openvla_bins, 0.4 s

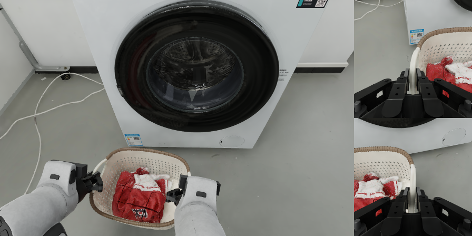R 32 215 633, -4 0 100, 98 19 4, 12. L -258 179 669, 10 -5 99, 99 12 -9, 11. Camera 934, -2 -62 -79

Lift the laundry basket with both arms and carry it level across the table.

128 160 168 128 128 128 1 129 159 168 127 127 129 0
